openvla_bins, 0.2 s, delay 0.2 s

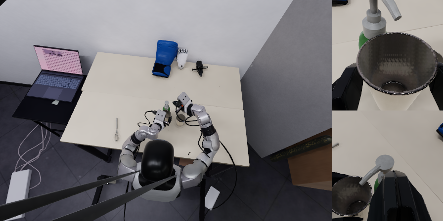R 45 -43 942, -72 -29 63, 62 -68 39, 0. L -1 31 993, 40 -51 76, 91 34 -25, 58. Camera 1053, 2 -47 -88

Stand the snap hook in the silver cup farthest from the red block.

144 140 139 115 140 131 0 119 129 131 130 124 123 54
